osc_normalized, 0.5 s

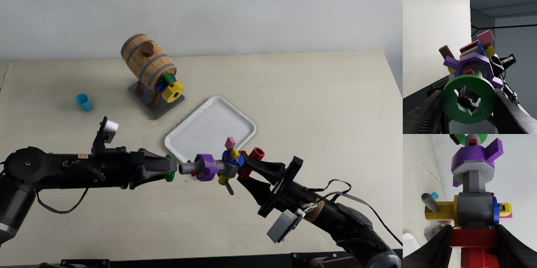R 194 -104 280, 52 85 3, 41 -28 87, 42. L 187 62 334, 14 -90 -41, -8 -42 90, 51. Camera 2 -4 857, 44 -1 -90, -3 -100 0

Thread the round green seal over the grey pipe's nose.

[0.000, 0.000, 0.000, 0.000, 0.000, 0.000, 0.43, -0.002, -0.059, -0.012, -0.006, 0.009, -0.003, 0.23]
